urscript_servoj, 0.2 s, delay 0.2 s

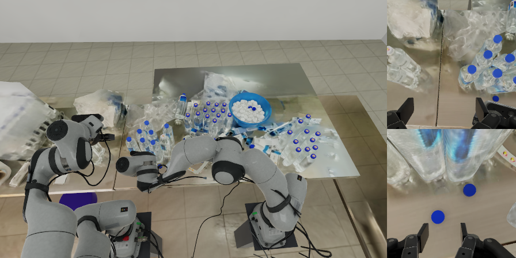R joints 54 50 25 -78 -42 118 107, 297 284 82, 30 -10 -95, -25 -97 3, 50. L joints 4 -63 6 -160 3 124 7, 349 439 393, 45 0 -89, 0 -100 0, 90. Camera -200 24 1236, 56 -3 -83, -8 -100 -1
servoj([0.9388, 0.8705, 0.4295, -1.3658, -0.7331, 2.0612, 1.8670]) # right
rq_move(113) # right
servoj([0.0626, -1.0931, 0.1062, -2.7950, 0.0501, 2.1622, 0.1183]) # left
rq_move(0) # left

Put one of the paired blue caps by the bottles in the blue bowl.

servoj([0.9729, 0.9214, 0.4010, -1.3142, -0.7720, 2.0830, 1.8996]) # right
rq_move(114) # right
